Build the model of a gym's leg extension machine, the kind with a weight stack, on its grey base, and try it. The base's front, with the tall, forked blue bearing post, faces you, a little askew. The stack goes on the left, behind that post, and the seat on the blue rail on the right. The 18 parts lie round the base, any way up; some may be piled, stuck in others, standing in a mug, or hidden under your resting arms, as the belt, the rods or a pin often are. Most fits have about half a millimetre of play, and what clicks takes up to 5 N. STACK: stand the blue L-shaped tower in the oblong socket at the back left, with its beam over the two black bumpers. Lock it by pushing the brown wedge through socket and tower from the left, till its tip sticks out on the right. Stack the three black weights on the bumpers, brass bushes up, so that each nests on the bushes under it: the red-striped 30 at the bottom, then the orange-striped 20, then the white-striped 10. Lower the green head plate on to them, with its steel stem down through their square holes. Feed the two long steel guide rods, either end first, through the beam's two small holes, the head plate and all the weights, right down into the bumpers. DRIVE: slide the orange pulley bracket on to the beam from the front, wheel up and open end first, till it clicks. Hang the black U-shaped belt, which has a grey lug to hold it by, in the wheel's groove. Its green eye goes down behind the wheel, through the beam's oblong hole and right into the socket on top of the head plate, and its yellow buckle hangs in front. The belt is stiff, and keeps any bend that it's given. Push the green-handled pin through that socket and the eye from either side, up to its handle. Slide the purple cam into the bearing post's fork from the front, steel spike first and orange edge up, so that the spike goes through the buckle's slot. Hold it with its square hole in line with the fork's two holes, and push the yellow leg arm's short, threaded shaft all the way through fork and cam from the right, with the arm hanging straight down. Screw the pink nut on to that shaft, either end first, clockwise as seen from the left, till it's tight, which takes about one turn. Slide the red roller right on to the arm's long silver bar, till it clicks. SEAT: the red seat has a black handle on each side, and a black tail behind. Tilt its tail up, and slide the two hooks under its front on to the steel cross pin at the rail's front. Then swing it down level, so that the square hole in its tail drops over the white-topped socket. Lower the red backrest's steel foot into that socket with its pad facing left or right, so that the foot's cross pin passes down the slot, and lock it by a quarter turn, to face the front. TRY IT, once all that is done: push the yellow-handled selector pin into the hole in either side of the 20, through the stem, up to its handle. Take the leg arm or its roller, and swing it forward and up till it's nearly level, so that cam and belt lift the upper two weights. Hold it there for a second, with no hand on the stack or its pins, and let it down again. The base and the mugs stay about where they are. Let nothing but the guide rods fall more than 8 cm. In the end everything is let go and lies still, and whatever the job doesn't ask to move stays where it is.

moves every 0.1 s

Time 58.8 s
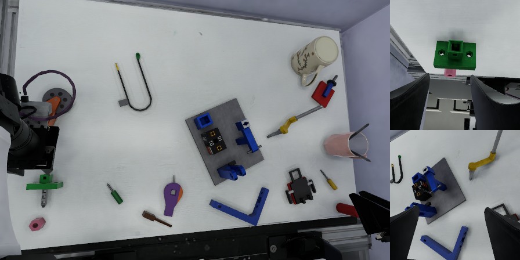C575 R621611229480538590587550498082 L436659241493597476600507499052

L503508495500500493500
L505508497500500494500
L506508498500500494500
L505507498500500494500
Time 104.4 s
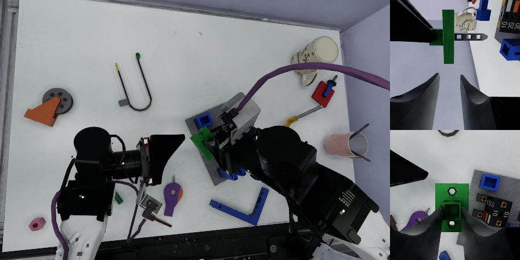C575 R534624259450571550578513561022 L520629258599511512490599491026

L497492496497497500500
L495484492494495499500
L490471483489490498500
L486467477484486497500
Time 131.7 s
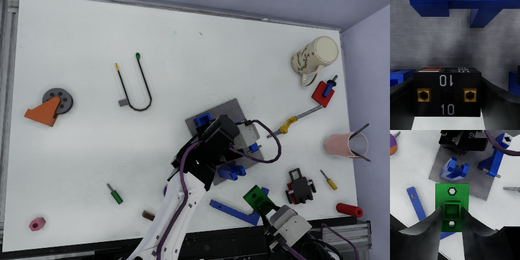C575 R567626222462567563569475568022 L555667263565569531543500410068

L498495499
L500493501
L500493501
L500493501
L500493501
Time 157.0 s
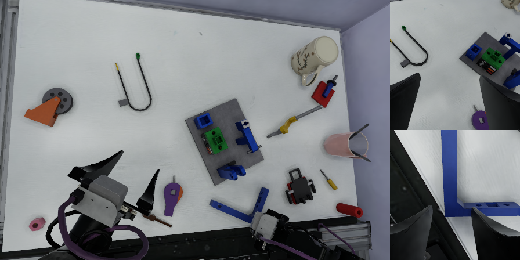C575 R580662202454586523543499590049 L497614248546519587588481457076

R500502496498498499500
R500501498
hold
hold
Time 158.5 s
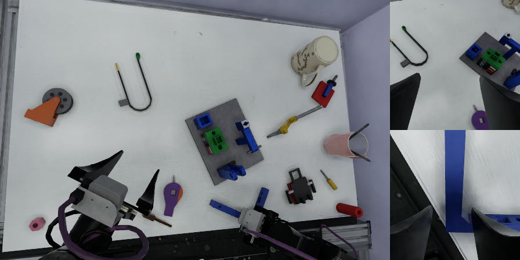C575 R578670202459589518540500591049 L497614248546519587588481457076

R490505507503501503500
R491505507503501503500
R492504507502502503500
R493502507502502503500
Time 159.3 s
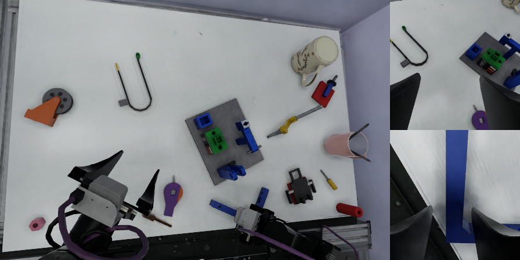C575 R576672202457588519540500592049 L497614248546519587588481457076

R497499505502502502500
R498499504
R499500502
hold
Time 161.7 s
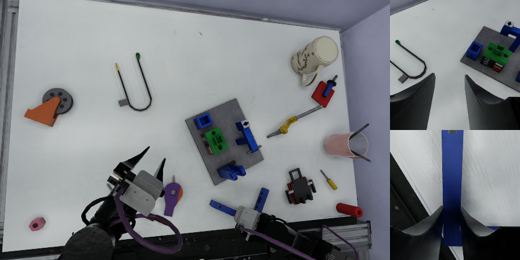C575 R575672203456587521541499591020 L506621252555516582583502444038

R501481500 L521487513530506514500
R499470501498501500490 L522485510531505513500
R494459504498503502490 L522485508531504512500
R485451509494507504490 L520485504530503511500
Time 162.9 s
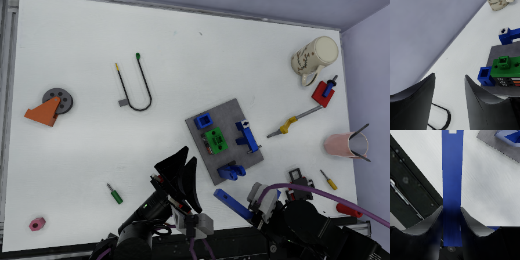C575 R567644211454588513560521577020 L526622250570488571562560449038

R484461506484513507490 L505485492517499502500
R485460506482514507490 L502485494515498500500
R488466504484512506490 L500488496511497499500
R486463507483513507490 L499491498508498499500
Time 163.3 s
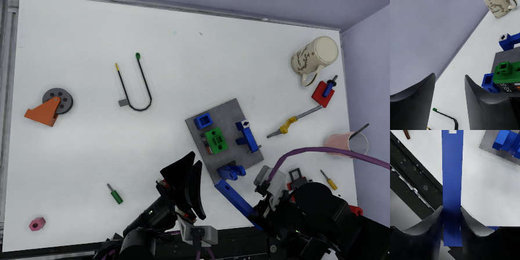C575 R563635215451587508568532566020 L528621248571482568559567455038

R487462506481514508490 L496491501505497499500
R484457511478517509490 L496492501503497498500
R482456515478519510490 L497495501502498499500
R481460514477519510490 L497495501502498498500
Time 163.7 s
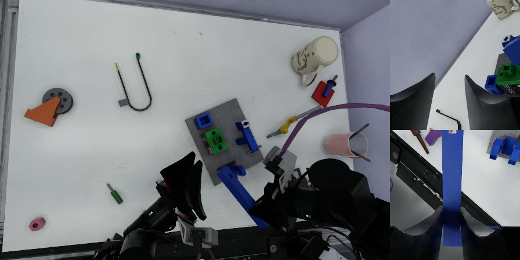C575 R560625222446584504575545548020 L528620248571480568560568458038

R480463513477518510490 L497496501
R478467514476518511490 L498497501
R477470516476518511490
R475473518476519512490
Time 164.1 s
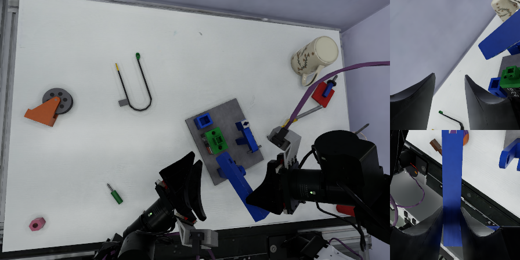C575 R554618229441581500578557525020 L527618248570478568561568460038

R473475521476519512490 L500503500
R472478523476519512490 L500503500
R470480525476518513490
R471482525477518513490
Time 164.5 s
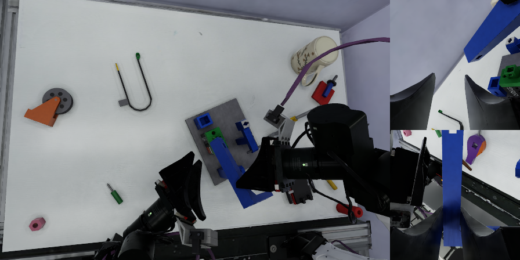C575 R547616237436576496576564498020 L527619248569478568561568460038

R472483524479516513490
R475481521484513512490
R478480520487511512490
R481480517489509511490
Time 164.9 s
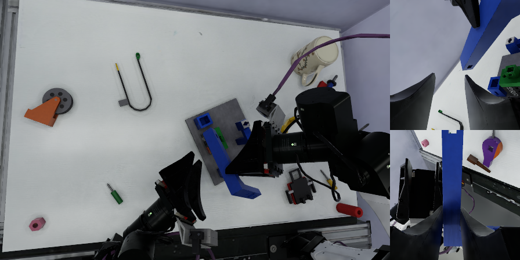C575 R542616243431572494572566478020 L527619248569478568561568460038

R483481515490508510490
R485482514491506510490
R486483512492505509490
R489484509494503508490
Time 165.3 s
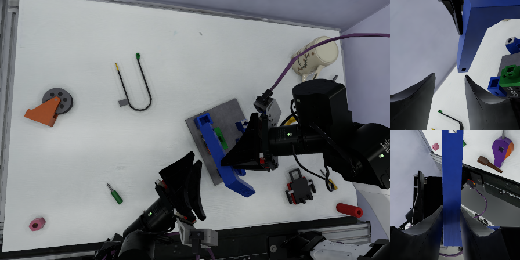C575 R539615247429570493568566468020 L527619248569478568561568460038

R490484509494503508490
R490484509494503508490
R489484510494504509490
R490485508495503508490
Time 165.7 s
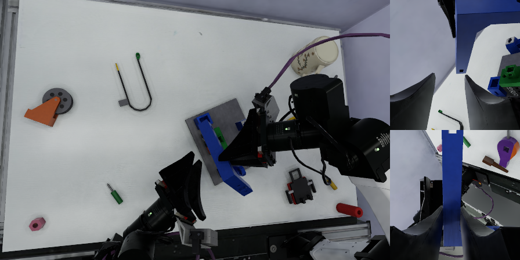C575 R538615249428569493566566463020 L527619248569478568561568460038

R491485505496502508490
R493485503497500507490
R494485503498500507490
R494486502498500506490
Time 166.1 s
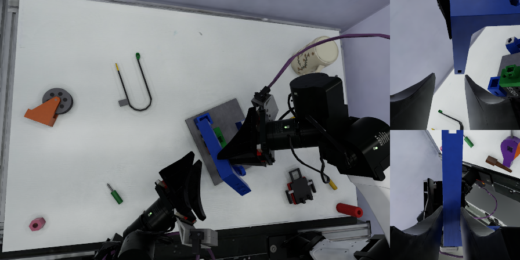C575 R538615249427568493565566461020 L527619248569478568561568460038

R494486502498500506490
R495487502499499506490
R496491501499499504490
R498496500
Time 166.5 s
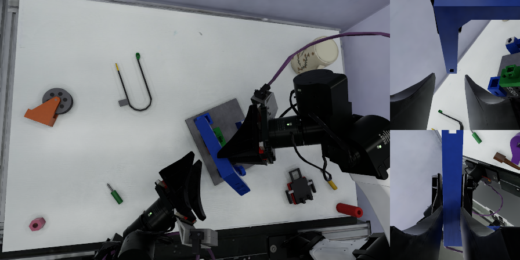C575 R536611250424564492561568461020 L527619248569478568561568460038

hold
hold
hold
hold
L505498505
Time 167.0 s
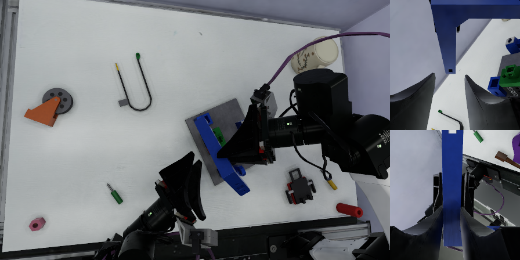C575 R536611250423563492561569460020 L527619248570478569561568459038

L509496510
L513493514
L514483515502500498500
L513477513504500496500
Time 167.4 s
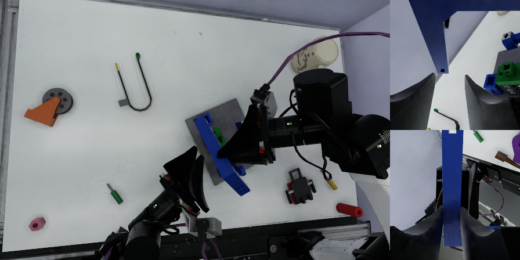C575 R536611250423563492561569460020 L530622251570483569559568457038

L511477510504500496500
L509480509504500497500
L508478509505500496500
L507478508505499496500
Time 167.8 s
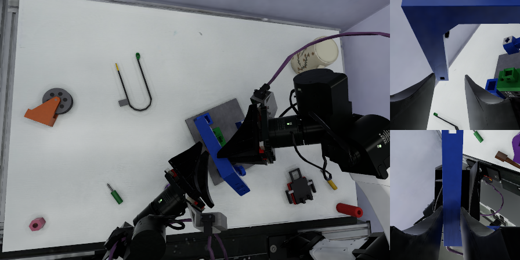C575 R536611250423563492561569460020 L532621254571483569559568456038

L508479508505499496500
L508478508505499496500
L506476508505499496500
L504476507505499496500
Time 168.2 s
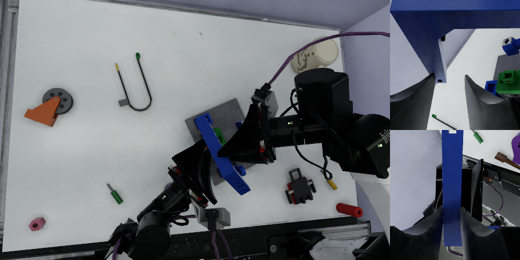C575 R536611250423564492561569460020 L534622255571484569558568456038

L503476505505499495500
L503476504505499495500
L503476504505499496500
L502476504506499496500
L503477503505500496500
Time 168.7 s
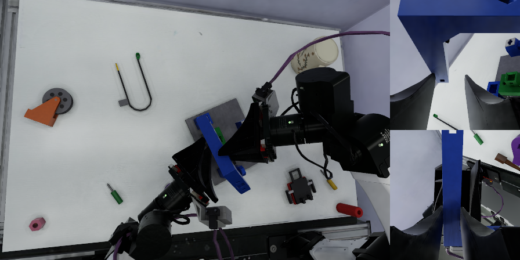C575 R537611251423564493560569460020 L534621256569483570560568457038

R499501497 L503480501505501496500
R499501496 L503484500505501497500
R499501496 L502485498505502497500
L500501498
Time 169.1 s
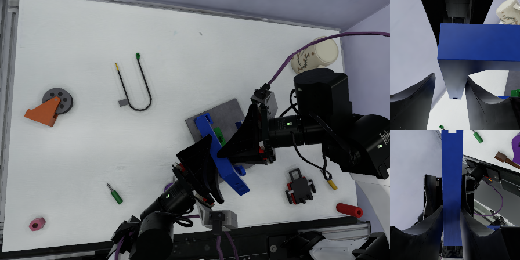C575 R536611250423564492561568460020 L535613256569475568563567461038

R502501501 L498512498498500502500
R502501502 L497513499497499502500
R502500502 L497513500497499502500
R501500502 L497513499497499502500
R501500502 L497512500497499502500
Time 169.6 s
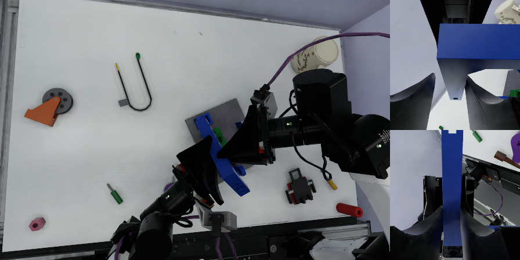C575 R536612250424564491562568460020 L535614256570476567562568460038

L498510500497499502500
R500498501 L499507501
R500498501 L499505501
R500498501 L499505501
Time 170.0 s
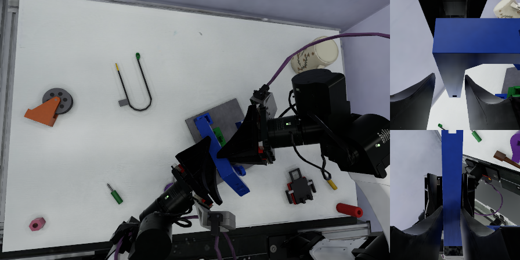C575 R536612250424564491562567459020 L535615256570476568562567460038

R500498501 L499505501498499501462
R500498501 L500504501499500501462
L499502502499499501475
L499500501500500500481
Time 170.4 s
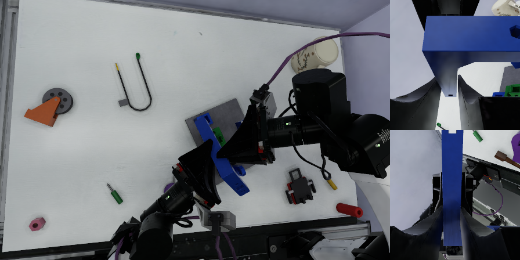C575 R536612250423564491561568460020 L535616255570478568561568459020

L499501501500500500481
L499500501500500500481
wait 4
R500500500500500500514
R500501500500500500513
R500501500500500500512
L501497499
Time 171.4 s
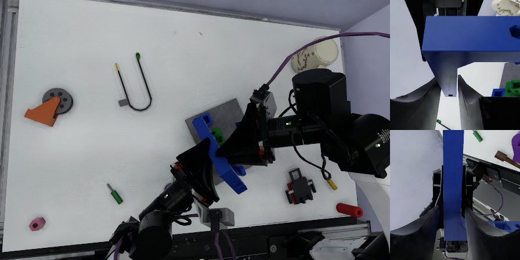C575 R536611250423564491561568460032 L534617256570480569561568458020

R506496500 L503495498
R511492501 L502494498
R517487501 L502494498
R521484499 L502493498
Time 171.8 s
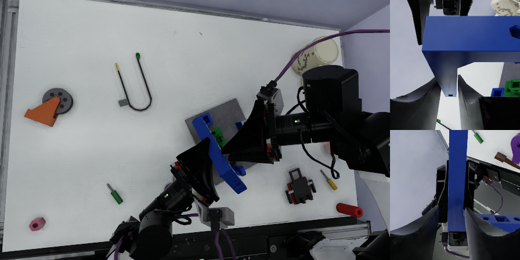C575 R539608252423564494560569461032 L534618256570480569560568458020

R520486496 L501493498
R518488494496498499500 L501493498
R511493493496498499500 L501494498
R505499493495497500500 L501496499
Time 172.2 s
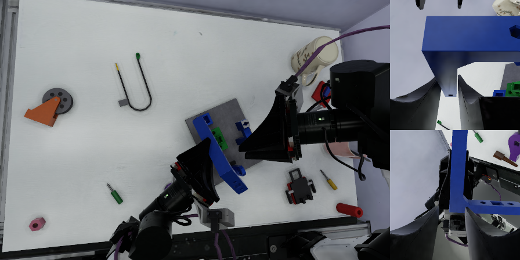C575 R545603252423564496560570462032 L534617256570478569561568459020

R501506493494497500500 L501497499
R499508495494498500500
R499507497495498500500
R498507497495499500500
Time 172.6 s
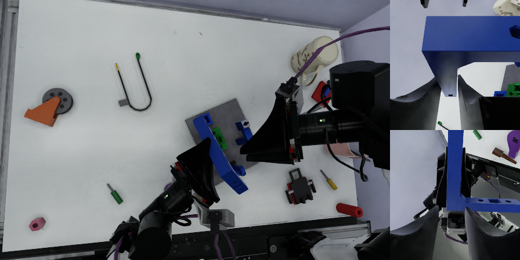C575 R545603251423564494561569462032 L534616256569478568561568460020

R498507498495499500500
R499505499497499500500
R499503498
R500502499
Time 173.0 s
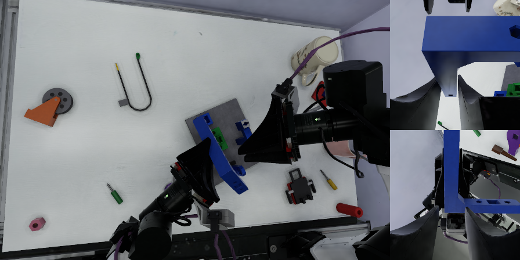C575 R545604251423564491561568460032 L534616256569478568561568460020

hold
hold
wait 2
R509498502502501500500 L493504505497503501490
R518494503505502501500 L486507509494505502490
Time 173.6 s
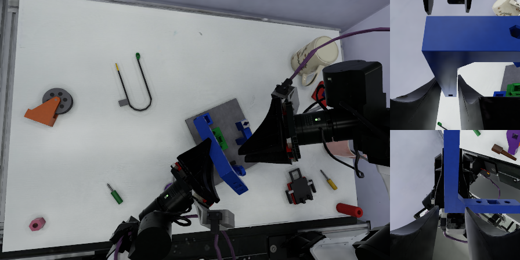C575 R545604251423564491561568460032 L534616256570478568561568459020

R532490503508503502500 L486511513489508502490
R542484501512504502500 L487513516485509501490
R542476497516503503500 L496512512484510500490
R542471493519503504500 L506509512483511499490
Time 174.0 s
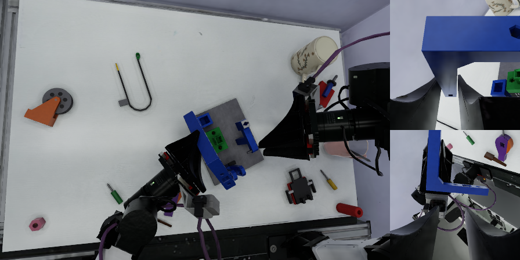C575 R557604254423564499559570461032 L529620261575486565557564448020

R541475490519502503500 L511510514482510499490
R541480491518502502500 L513514516481509500490
R542483492520503501500 L510518517479507500490
R542485490520503500500 L507519516478506500490
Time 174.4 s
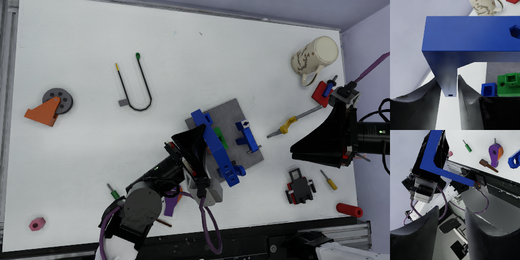C575 R571600252423562511556576467032 L533621264580494560552555435020

R541487487520503500500 L505517516479506499490
R541486485523503499500 L507516516478505499490
R540489483523503498500 L509517516478505499490
R536491484522502497500 L509516514478505499490
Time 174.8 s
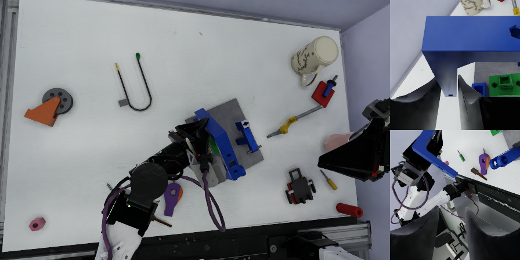C575 R585598247424560525555580475032 L536624269583503556549543424020

R535493482523503495500 L509517514478504499490
R535497481524503494500 L509519515476504499490
R530500483521503494500 L507517513478503499490
R529500481522503492500 L508518513477503499490
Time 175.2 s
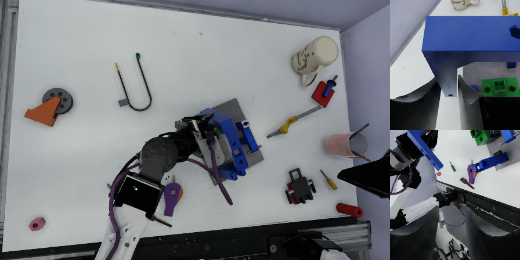C575 R596598241429558540558580485032 L540628273585511551546529416020

R529503480523503491500 L507519511475503499490
R523504485519502492500 L506515510479503499490
R523507483520504490500 L505517509478503499490
R522509481522503488500 L505519508477503499490
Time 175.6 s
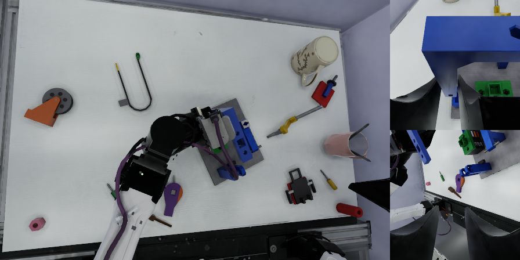C575 R604600235436556553563578494032 L543632276587518546544514411020

R524517477522505485500 L503523507480502499490
R526517477524507482500 L501527505483501499490
R521518480523505481500 L497527501488500499490
R519519485520504482500 L497523501491500499490
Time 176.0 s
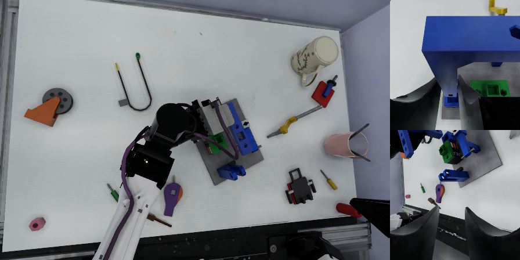C575 R611607225450553569573568501032 L545638277588523543543503410020

R515515490516502484500 L496518501494500499490
R513514495513502486500 L495513500496500499490
R510511497511501487500 L495511500497500499490
R508510497510501488500 L494510499497500500490
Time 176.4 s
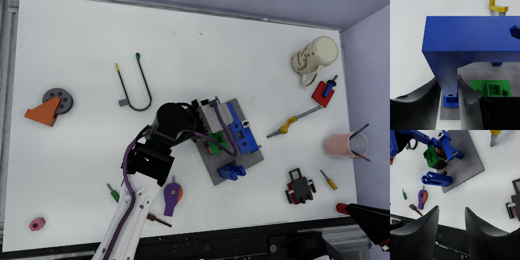C575 R614611222458551575580560503032 L545639278588523542543502410020

R508507499509501490500 L494510499496500500490
R508506500508501491500 L494510499496500500490
R507504501507501493500 L494510499496500500490
R506503501507500493500 L495510499496500500490
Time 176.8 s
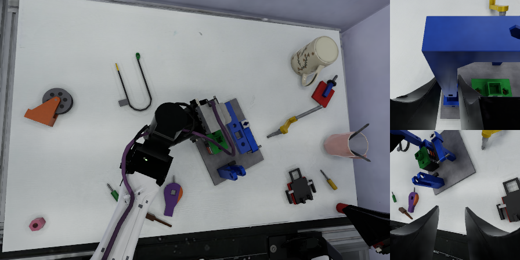C575 R616615221463550579584555504032 L544640278588523542543501410020

R505503501507501493500 L497508499497500500490
R505505500506501492500 L499504499
R504503501506501493500
R505501502505500494500
